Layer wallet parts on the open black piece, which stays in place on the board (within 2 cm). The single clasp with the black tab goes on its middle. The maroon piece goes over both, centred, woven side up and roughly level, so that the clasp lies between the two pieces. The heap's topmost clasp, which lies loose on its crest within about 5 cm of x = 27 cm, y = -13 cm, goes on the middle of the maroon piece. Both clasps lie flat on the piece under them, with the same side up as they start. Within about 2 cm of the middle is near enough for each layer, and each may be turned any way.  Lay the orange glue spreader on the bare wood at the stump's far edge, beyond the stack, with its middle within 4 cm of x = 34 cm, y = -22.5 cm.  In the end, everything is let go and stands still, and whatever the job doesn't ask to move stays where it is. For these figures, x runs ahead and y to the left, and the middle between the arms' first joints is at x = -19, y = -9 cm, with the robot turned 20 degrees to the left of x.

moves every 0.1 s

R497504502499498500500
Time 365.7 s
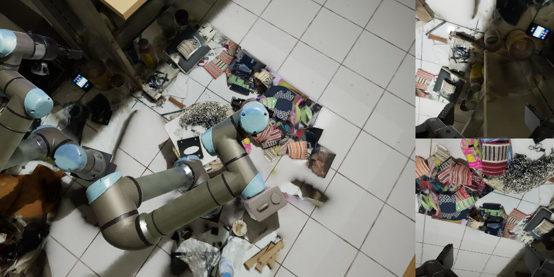C576 R542733340513587547405498530088 L372731394517587546405502532087

R487516506496493501500
R473533511491486501500
R459548515487479501500
R447559515483473500500
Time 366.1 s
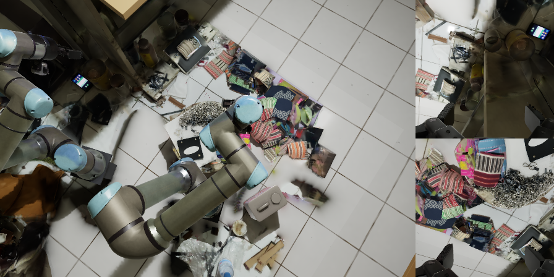C576 R531745344504592538401499511088 L372731394517587546405502532087

R437565511481469499500
R431568505480467497500
R431566497481467496500
R436560491483468495500
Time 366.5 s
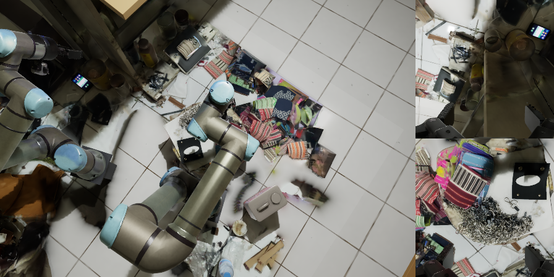C576 R506770345496599514405500470088 L372731394517587546405502532087

R445551487485471495500
R458539487489477495500
R474524490493486497500
R489510495497494498500
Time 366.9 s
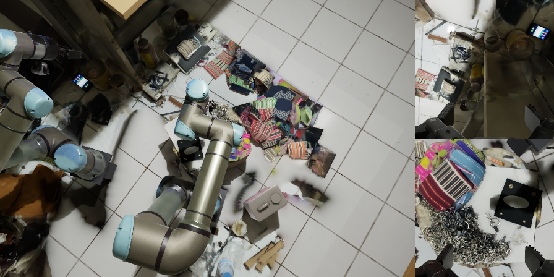C576 R492782341499600500415500447088 L372731394517587546405502532087

R497502499
hold
hold
hold
R499506503500498500500
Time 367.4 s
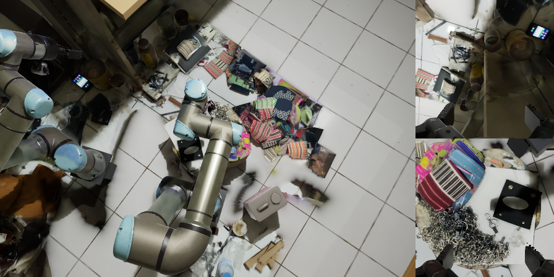C576 R492783341500600500416500446088 L372731394517587546405502532087

R496523508500492500500
R491546513500485500500
R486565514500479500500
R481574510500475500500
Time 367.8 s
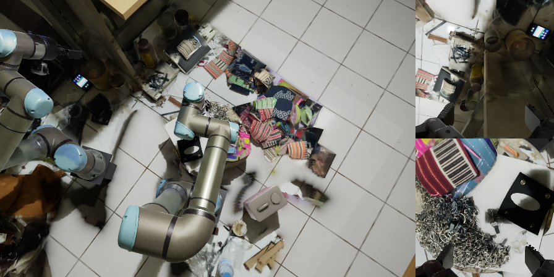C576 R488800345500600500428500431088 L372731394517587546405502532087

R478576503500474500500
R477569496500475500500
R481556492500480500500
R487535492500487500500
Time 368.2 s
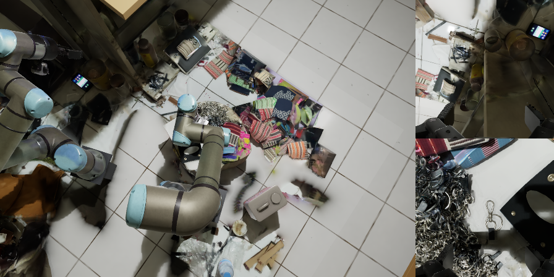C576 R481823344500600500451500413088 L372731394517587546405502532087

R494516495500494500500
R498504498
hold
hold
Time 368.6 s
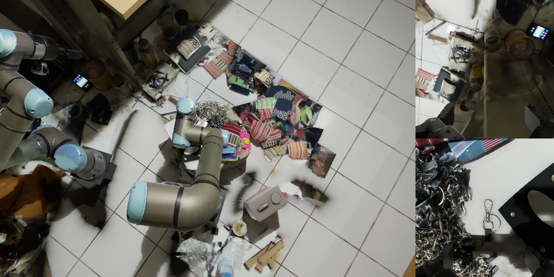C576 R480826344500600500454500411088 L372731394517587546405502532087

hold
R500501499500499501460
R500501499500499501460
R500501499500499500460
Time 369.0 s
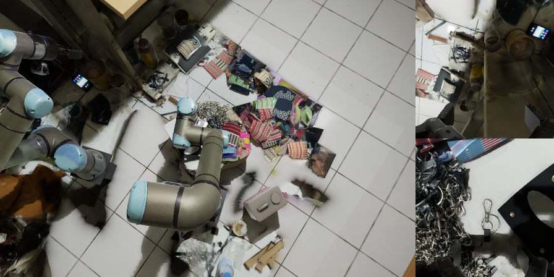C576 R480826343499600500455500411064 L372731394517587546405502532087

R500500499500500499460
R499500498500500500460
R499501497500500500468
R499504498500499500481
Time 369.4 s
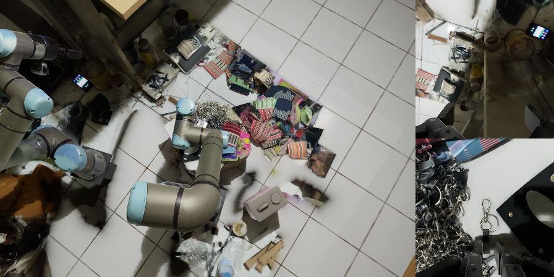C576 R480826343500600500455500411017 L372731394517587546405502532087

R500507499
R500509500
R500508500
R500507500
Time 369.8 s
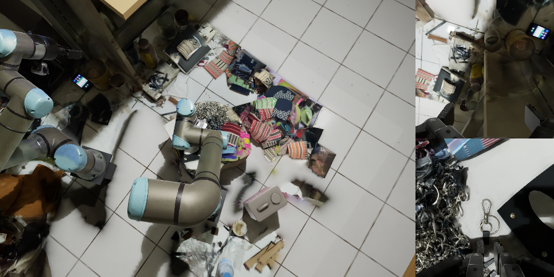C576 R480829343500600500455500411015 L372731394517587546405502532087

R500507499
R500506499
R500506499
R500504500
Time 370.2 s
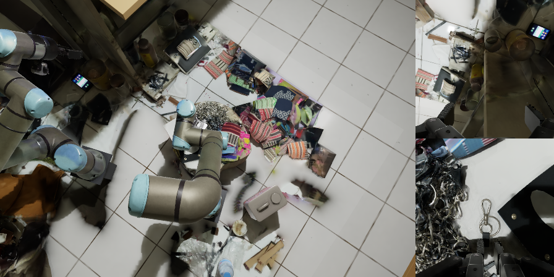C576 R480831343500600500455500411015 L372731394517587546405502532087

R501504500
R501503501
R501503501
R501503500
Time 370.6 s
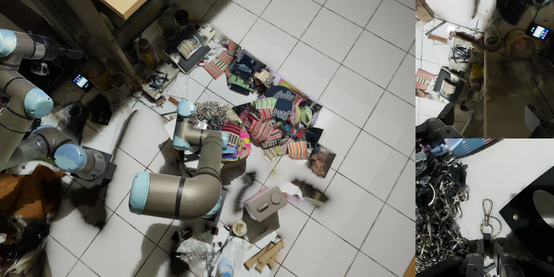C576 R480832343500600500455500411015 L372731394517587546405502532087

R501503500
R501503500
R501503501
R501502501
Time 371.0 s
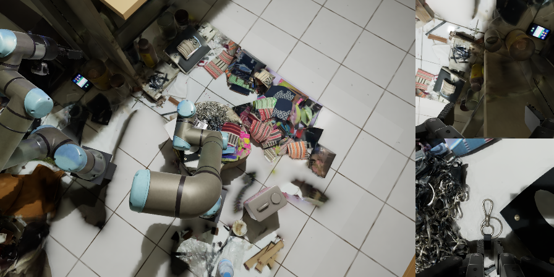C576 R480833343500600500455500411015 L372731394517587546405502532087

R501503501
R501503500
R501503500
R500502500
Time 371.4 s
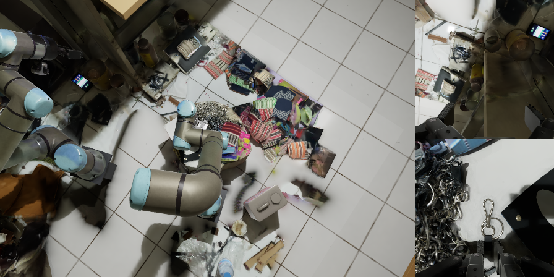C576 R480834343500600500455500411015 L372731394517587546405502532087

R500502500
R500503500
R500503500
R500502500
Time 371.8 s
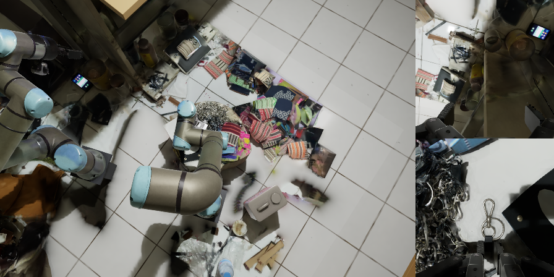C576 R480835343500600500455500411015 L372731394517587546405502532087

hold
hold
hold
R500500499499500501485
R500500499499500501485
